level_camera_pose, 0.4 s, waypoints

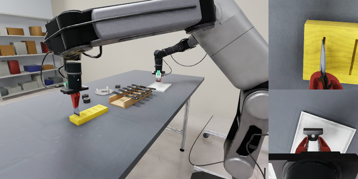R 212 310 1249, 4 98 18, 99 -1 -17, 22. L -265 272 619, -5 100 -4, 60 6 80, 1. Camera 353, 0 30 95, 100 0 0
R553578562504598518599499483022 L434568405495600496560506580001

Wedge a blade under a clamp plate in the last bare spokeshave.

R538564540495600495596503471005 L444558415507599513562486577000
